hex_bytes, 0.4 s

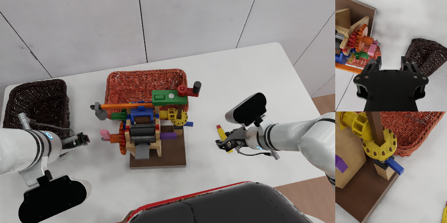R 172 651 235, -30 90 31, 77 4 63, 35. L -217 505 167, -5 94 34, -92 9 -38, 41. Camera 792, 0 89 45, 100 0 0

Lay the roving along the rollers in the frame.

6CD8B491F73273498B63F8849456E777790A6804AA
